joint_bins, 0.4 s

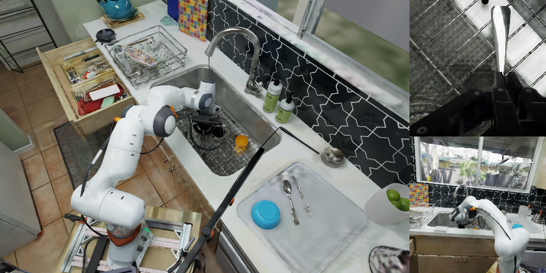R joints -8 60 -15 -73 8 109 -22, 589 -224 41, -41 1 -91, 1 100 1, 10. Camera -243 -364 1238, 58 9 -81, 16 -99 0

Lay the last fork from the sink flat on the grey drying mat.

127 127 129 126 126 130 129 1
